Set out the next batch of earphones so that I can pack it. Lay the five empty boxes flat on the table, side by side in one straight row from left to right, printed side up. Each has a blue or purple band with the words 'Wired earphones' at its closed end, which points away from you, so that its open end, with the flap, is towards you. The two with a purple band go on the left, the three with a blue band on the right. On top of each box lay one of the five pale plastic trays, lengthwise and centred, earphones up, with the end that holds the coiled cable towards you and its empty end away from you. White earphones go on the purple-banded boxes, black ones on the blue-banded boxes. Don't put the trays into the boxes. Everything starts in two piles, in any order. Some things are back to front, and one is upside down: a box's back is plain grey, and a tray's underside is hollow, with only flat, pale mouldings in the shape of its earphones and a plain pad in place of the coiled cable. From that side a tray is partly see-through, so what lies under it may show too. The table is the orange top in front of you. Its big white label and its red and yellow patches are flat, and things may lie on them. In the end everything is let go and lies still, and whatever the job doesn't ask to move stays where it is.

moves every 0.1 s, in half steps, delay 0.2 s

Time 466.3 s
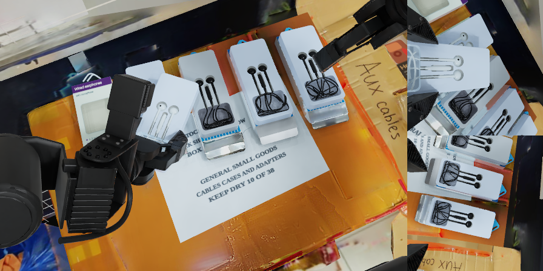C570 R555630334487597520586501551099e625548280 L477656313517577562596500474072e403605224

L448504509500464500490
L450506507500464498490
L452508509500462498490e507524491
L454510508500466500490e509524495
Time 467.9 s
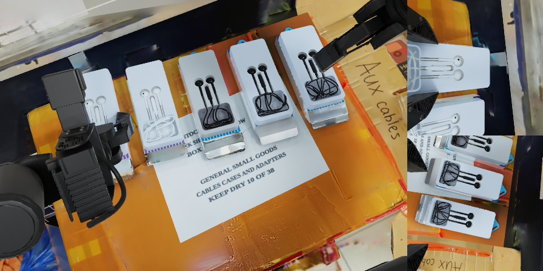C570 R555630334487597520586501551099e625548280 L451661317483577562596500527072e403609218

hold
hold
hold
hold
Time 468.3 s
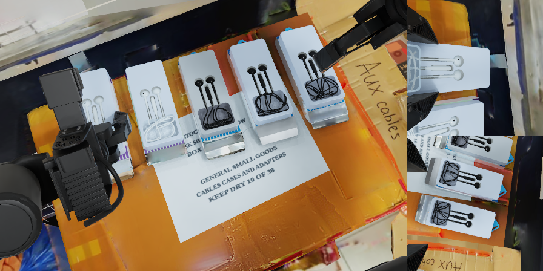C570 R555630334487597520586501551099e625548280 L451661318482577562596500528072e403609218

hold
L500512500
L500526500
L502532498
L503530496
L502518498498500498514
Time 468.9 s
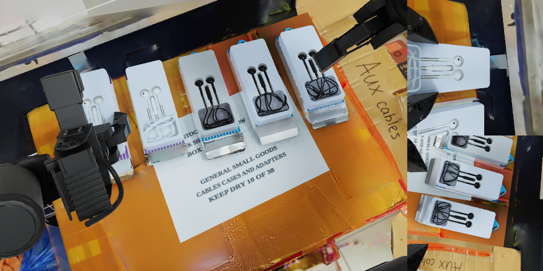C570 R555630334487597520586501551099e625548280 L450664318482576562596500528072e403610218

L502512498498498500507
L504502499498500500506
L504496499
L500484500
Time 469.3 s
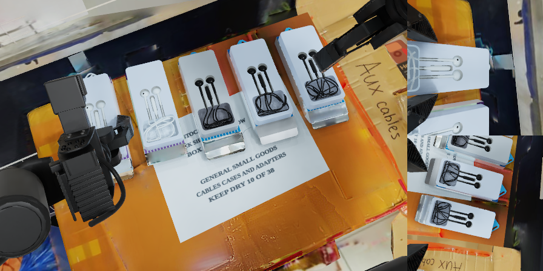C570 R555630334487597520586501551099e625548280 L450667318482577561596500528079e404611218

L498474502
L499460496
L502452488
L497442477502500500517
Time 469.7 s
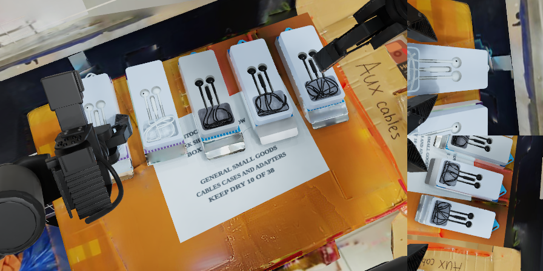C570 R555630334487597520586501551099e625548280 L450663317482578560596501528079e403609218

L492436469502500500517
L489434462504502499517e475452466
L488434460502502498509e475448460
L489442462
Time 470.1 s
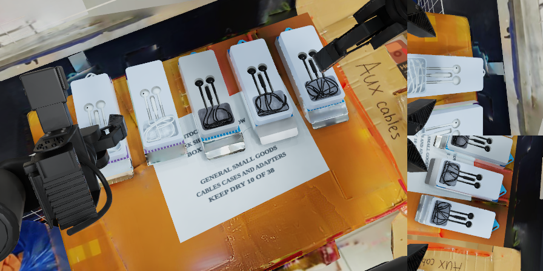C570 R555630334487597520586501551099e625548280 L447652311482578561596500529095e400603214

L490448468
L497470479
L503486494
L507496497
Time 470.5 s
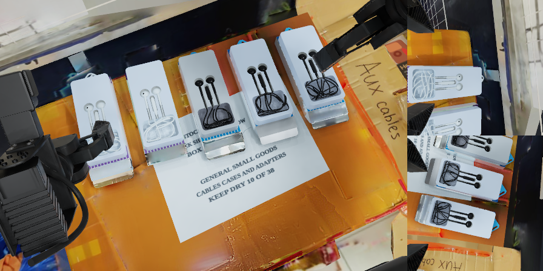C570 R555630334487597520586501551099e625548280 L444643305482578560596500529099e396596208

L506496499
L506498499
L506498499
L507498497
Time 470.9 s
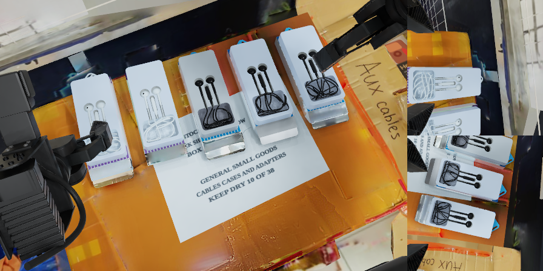C570 R555630334487597520586501551099e625548280 L444643305482578560596500529099e396595207

L507498497
L506498499
L506498499
L506498499
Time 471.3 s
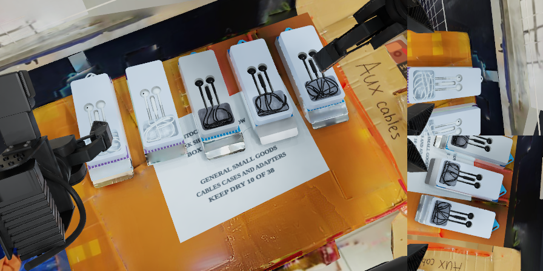C570 R555630334487597520586501551099e625548280 L444643305482578561596500529099e396595207

L506498499
L504498499
L504498499
hold
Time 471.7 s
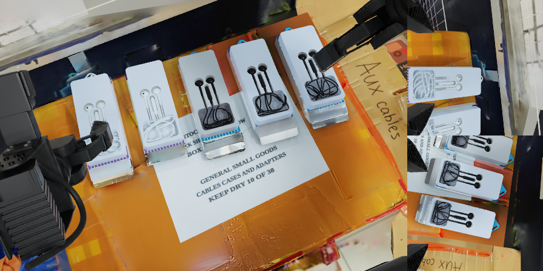C570 R555630334487597520586501551099e625548280 L445643305482578561596500528099e396595207

hold
hold
hold
hold
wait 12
done
